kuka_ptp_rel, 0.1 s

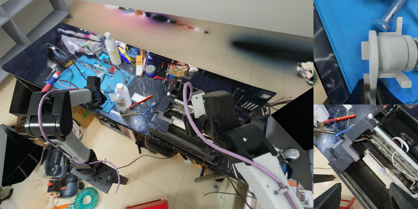R joints 43 95 99 -55 -1 -1, 312 -8 281, 44 45 -78, 71 -71 -1, 53. L joints 27 101 50 -16 -15 -40, 302 512 15, 21 39 -90, 93 -35 6, 11. Camera 48 8 783, 45 21 -87, 43 -90 0

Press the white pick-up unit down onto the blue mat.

R: GRIP(53.7)
L: PTP_REL {A1 0.09, A2 0.07, A3 0.27, A4 -0.30, A5 0.21, A6 -0.01}
L: GRIP(0.0)
